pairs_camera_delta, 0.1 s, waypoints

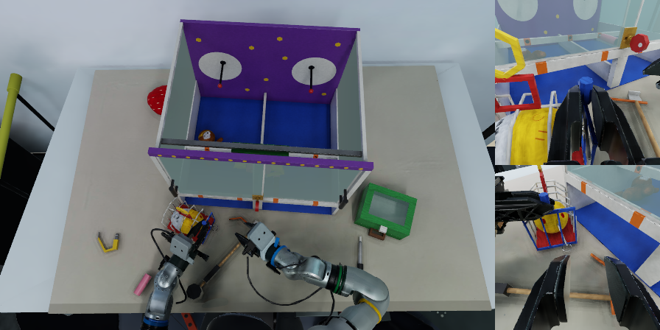R -12 176 961, -70 -37 60, 63 -72 29, 34. L -117 161 964, 51 -77 39, 86 45 -24, 10. Camera 1044, -1 -39 -92

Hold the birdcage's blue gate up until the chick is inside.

R: position x=+23 y=-9 z=-16 rotation rx=-1.1 ry=+5.2 rz=+9.7 grip=+1 | L: position x=+0 y=+1 z=+2 rotation rx=+0.6 ry=-0.7 rz=+0.5 grip=+26
